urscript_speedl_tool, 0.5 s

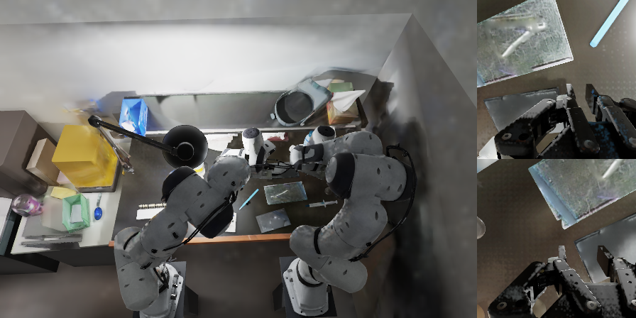R 316 1188 663, -8 100 1, -94 -8 34, 44. L 117 1193 647, 20 98 -3, -96 20 18, 21. Camera 1259, 0 85 53, 100 0 0

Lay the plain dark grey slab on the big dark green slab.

speedl(in_tool([-0.055, 0.036, 0.012, -0.12, 0.04, -0.55]), a=5) # right
rq_move(128) # right
speedl(in_tool([-0.072, -0.026, 0.005, 0.13, -0.08, -0.30]), a=5) # left
rq_move(195) # left
